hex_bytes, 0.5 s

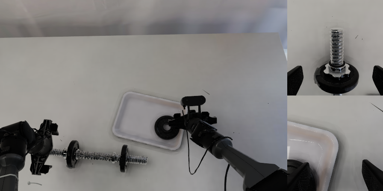R 149 899 361, -2 81 59, 100 -1 5, 71. L -318 831 220, 1 99 13, 10 -13 99, 98. Camera 953, -2 89 45, 100 2 0

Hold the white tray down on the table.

6F170E6B2AA89364A20008028047FC7FF7FF7FF001
